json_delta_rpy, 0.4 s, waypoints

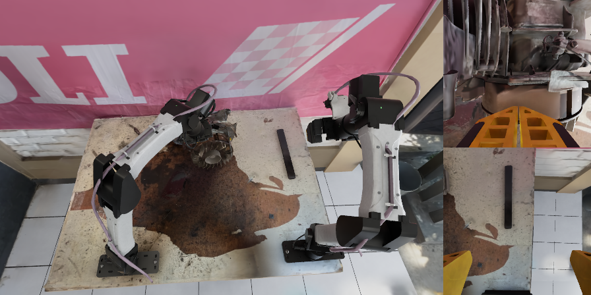R 270 -351 320, 46 -1 -89, 2 -100 1, 94. L 379 47 201, 39 -11 -92, 9 -98 16, 0. Camera -162 -6 917, 56 -2 -83, -7 -100 -2

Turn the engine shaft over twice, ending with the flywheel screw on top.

{"right": {"position": {"x": 0.1, "y": 0.0, "z": 0.2}, "rotation": {"roll": 0.0, "pitch": -0.1, "yaw": 0.0}}, "left": {"position": {"x": -13.7, "y": -16.5, "z": -30.2}, "rotation": {"roll": 1.1, "pitch": -1.1, "yaw": -0.3}}}
